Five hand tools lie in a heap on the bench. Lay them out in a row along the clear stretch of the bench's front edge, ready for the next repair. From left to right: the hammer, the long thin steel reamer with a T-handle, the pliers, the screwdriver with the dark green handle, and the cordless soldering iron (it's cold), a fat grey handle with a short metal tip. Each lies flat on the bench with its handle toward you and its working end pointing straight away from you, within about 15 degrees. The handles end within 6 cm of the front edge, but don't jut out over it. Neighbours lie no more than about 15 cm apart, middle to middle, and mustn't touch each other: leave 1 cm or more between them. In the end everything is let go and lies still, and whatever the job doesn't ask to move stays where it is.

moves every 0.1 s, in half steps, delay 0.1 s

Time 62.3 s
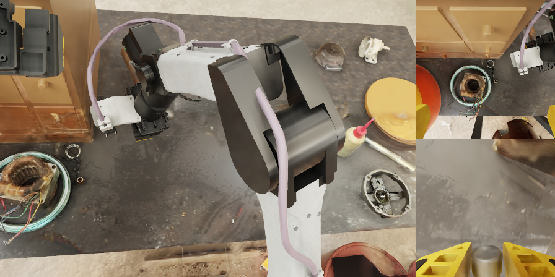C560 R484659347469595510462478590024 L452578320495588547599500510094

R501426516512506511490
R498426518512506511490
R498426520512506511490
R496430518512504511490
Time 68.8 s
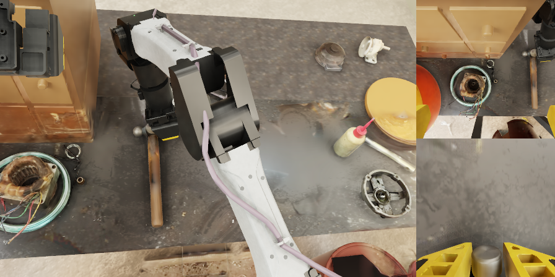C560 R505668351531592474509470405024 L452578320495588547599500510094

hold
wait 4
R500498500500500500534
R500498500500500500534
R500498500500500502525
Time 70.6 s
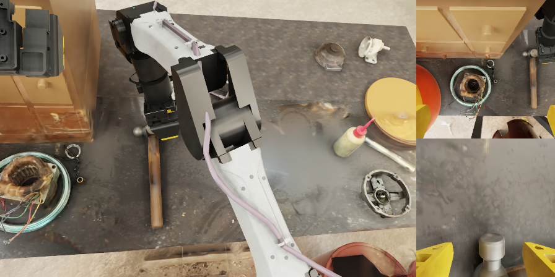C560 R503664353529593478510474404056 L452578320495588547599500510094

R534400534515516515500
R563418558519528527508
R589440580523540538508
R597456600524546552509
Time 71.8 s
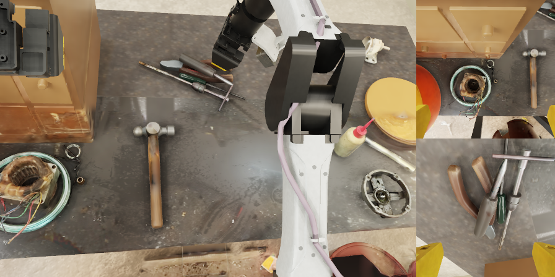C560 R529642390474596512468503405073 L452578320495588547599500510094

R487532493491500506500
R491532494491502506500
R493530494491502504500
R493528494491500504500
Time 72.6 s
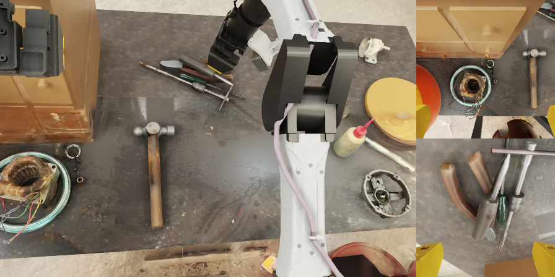C560 R527646390470595511468501405073 L452578320495588547599500510094

R500506492
R500506492
R501504494
hold
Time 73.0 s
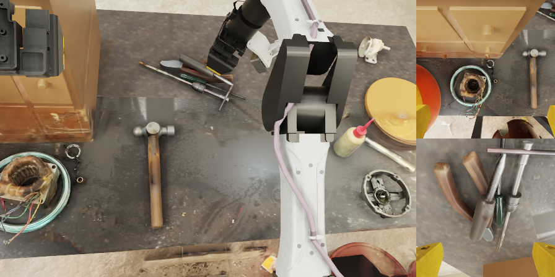C560 R527647390470595509468499405073 L452578320495588547599500510094

hold
hold
R500496500
R500494500
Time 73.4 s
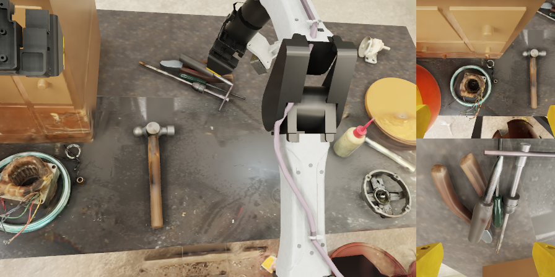C560 R527648389470595508468498405073 L452578320495588547599500510094

R502494502
R501490504
R501490506
R496498507
R494506509
R487528514
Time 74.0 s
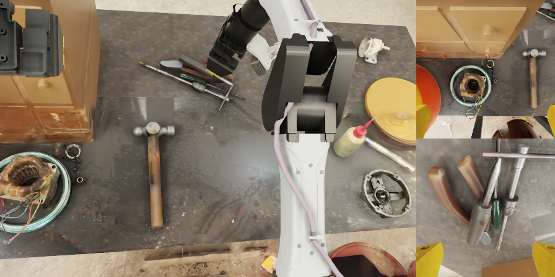C560 R527648389470595508468498405073 L452578320495588547599500510094

R481550514
R473572511497500497495
R466594505492498498495
R471592504493498496491
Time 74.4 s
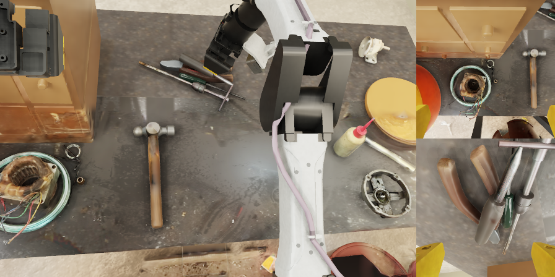C560 R525652392469594512467501406070 L452578320495588547599500510094

R476574505495500497493
R486546509498500498494
R489532512
R493524513
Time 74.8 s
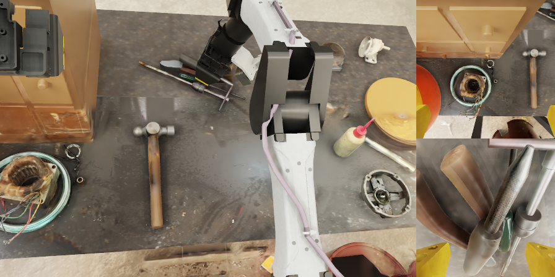C560 R522661392469595508468498405061 L452578320495588547599500510094

R494522509
R495522505
R495520503
R493522503
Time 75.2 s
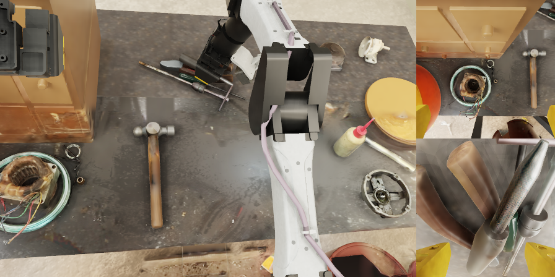C560 R522662393469595509468498405060 L452578320495588547599500510094

R493520503
R495518503
R497512503
R500504502
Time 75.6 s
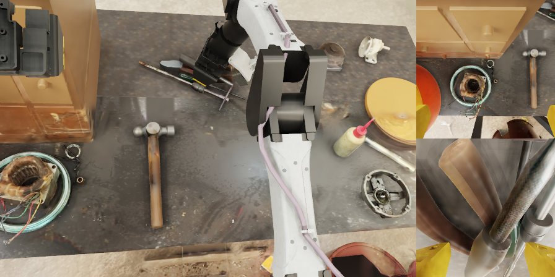C560 R521664393469595508468498405060 L452578320495588547599500510094

hold
hold
hold
hold
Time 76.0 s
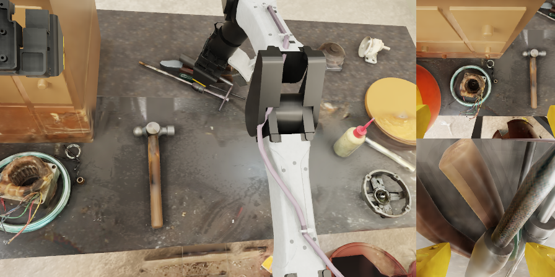C560 R521664393470595509468498405060 L452578320495588547599500510094

R500498500500500500460
R500498500500500500460
R500498500500500500461
R500498500500500500476
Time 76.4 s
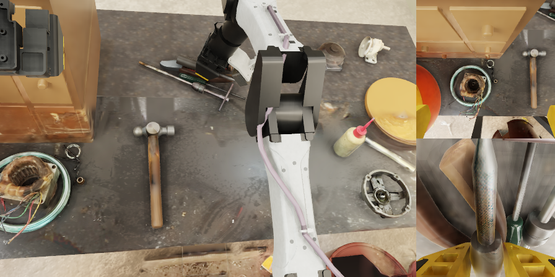C560 R521664393470595509468499405023 L452578320495588547599500510094

R500498500500500500477
R500498500500500500477
hold
R499494504502500500490
R499490506
R498480508504500501490
R500472508506500501490
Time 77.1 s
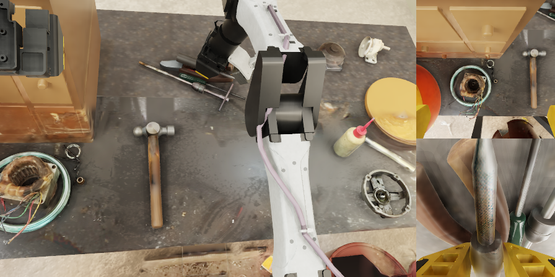C560 R521663394470595510468500405023 L452578320495588547599500510094

R502462500
R505446495
R509434488502500500490
R511422488504500501490
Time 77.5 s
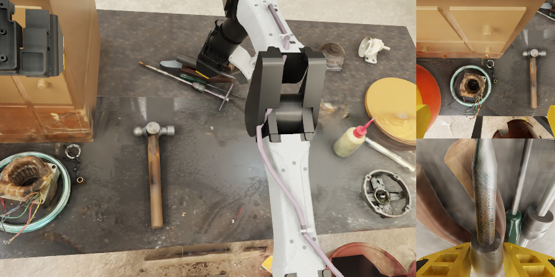C560 R521663393470595508468498405023 L452578320495588547599500510094

R510420490
R512428492504500501490
R511446494
R510460500
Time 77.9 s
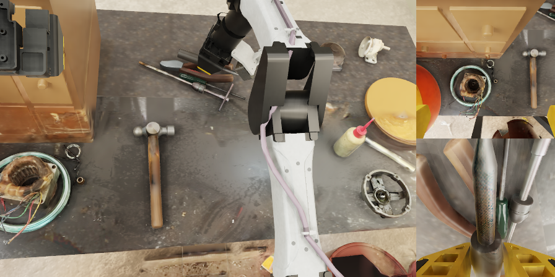C560 R521657391470595507468497405023 L452578320495588547599500510094

R508460510510500502490
R508462510510500502490
R507464504508500502490
R507464504506500501490
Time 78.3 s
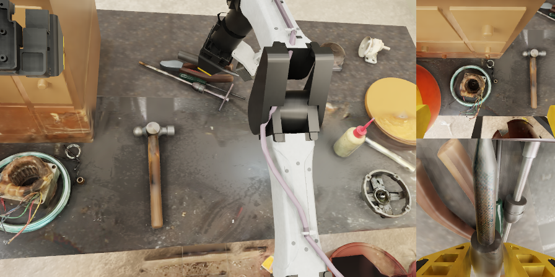C560 R521656390470595506468496405023 L452578320495588547599500510094

R505466503506500501490
R503474505
R504484501
R504496499
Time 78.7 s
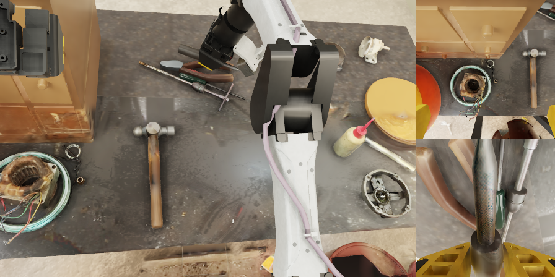C560 R521652391470595509468499405023 L452578320495588547599500510094

R505508497
R505510497
R503510497
R503510497
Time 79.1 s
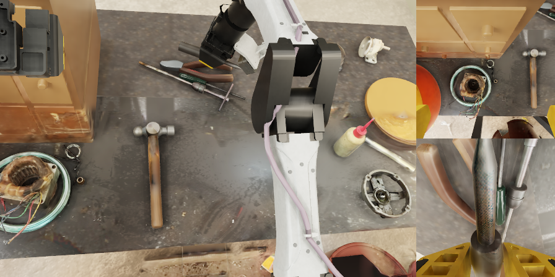C560 R521651391470595510468500405023 L452578320495588547599500510094

R502508498
R500506498
R500506500
R498506498
R498504500
R506506491500492498490
R514506483501486496490
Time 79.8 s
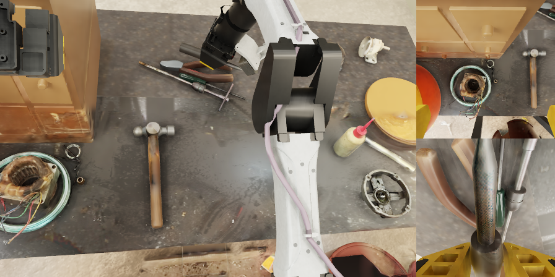C560 R522652390470595509468499405023 L452578320495588547599500510094

R533502460504466491490
R552484450511452488490
R569470437515432485490
R580468429518418483490
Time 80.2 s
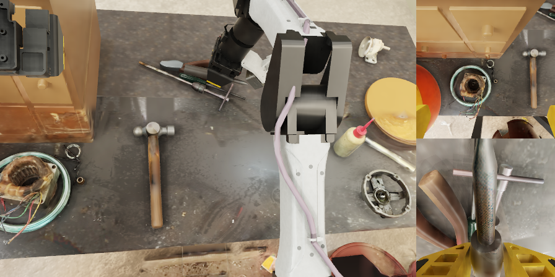C560 R527656381472596500484495401023 L452578320495588547599500510094

R586480420516408483490
R588490414514402484490
R588496412511398486490
R588496414509396488490
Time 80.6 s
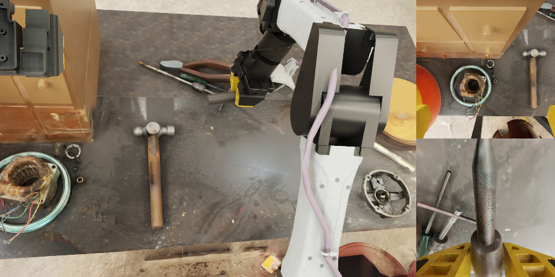C560 R540655366479597492525498403023 L452578320495588547599500510094

R590494415508394490490
R590494415506394491490
R590494413504394493490
R592496413501394496490
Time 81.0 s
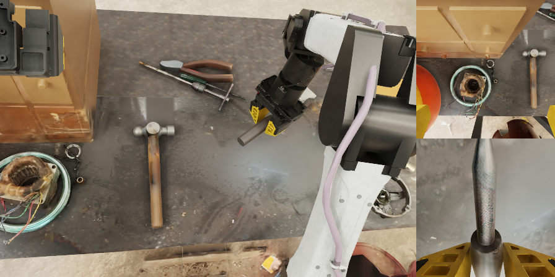C560 R554655349486598483567497426023 L452578320495588547599500510094

R592498413498394498490
R592500411496394499490
R587506416494400501490
R583510419491404502490
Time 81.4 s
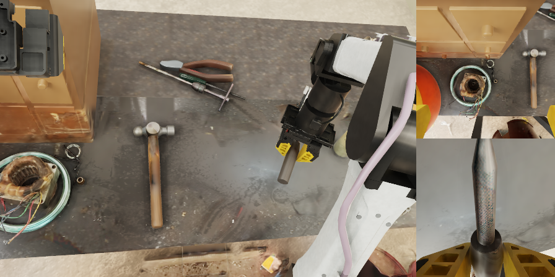C560 R567656333494597476594497465023 L452578320495588547599500510094

R566528438491420502490
R553540454491434502490
R532550474496456501490
R518558483494472499490
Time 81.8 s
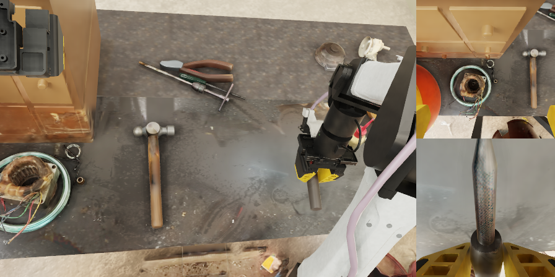C560 R577660324501596473600499500023 L452578320495588547599500510094

R505554485492484498490
R502550482490492500490
R499536485492494500490
R500528490492496498490
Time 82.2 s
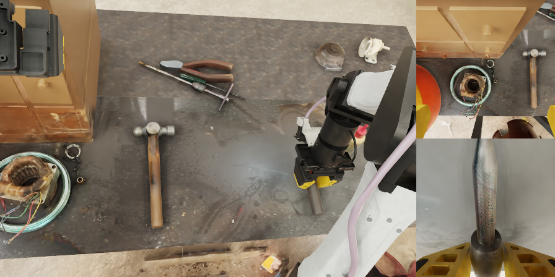C560 R578666323504596473600499508023 L452578320495588547599500510094

R501522488492498498490
R501520488492498498490
R500518490494498499490
R500516490494498499490
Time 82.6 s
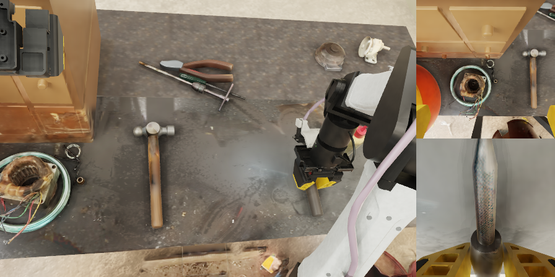C560 R579667323504596473600499509023 L452578320495588547599500510094

R500516490494498499490
R500514490494498499490
R501508494
hold
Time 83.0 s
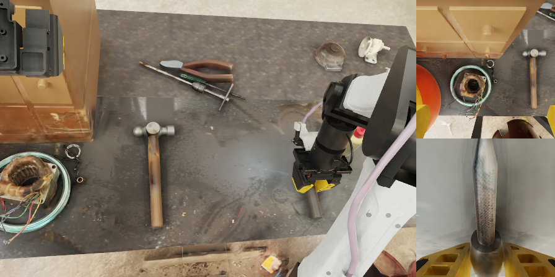C560 R579669322504596471600499509023 L452578320495588547599500510094

hold
hold
hold
R498500502500500500520
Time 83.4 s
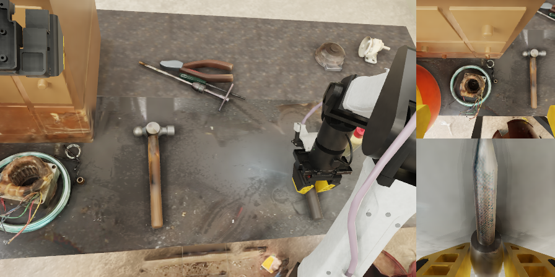C560 R579669322504595470600498510023 L452578320495588547599500510094

R498500502500500500520
R500500502500500500516
hold
hold
